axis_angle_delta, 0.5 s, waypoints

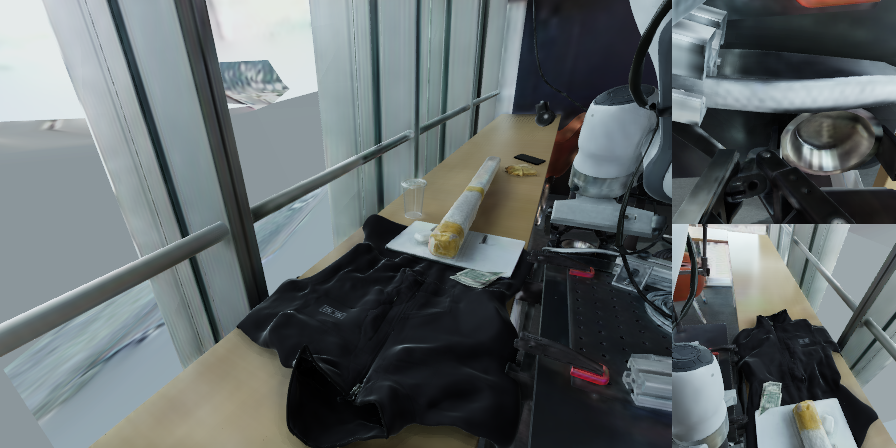R 286 -229 13, 1 -31 -95, 100 1 0, 69. Camera 345 571 404, 54 -73 -42, -82 -56 -8

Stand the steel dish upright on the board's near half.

position: 1.2 -0.1 6.6; rotation: -0.84 0.53 -0.12 0.4; gripper: 4.5
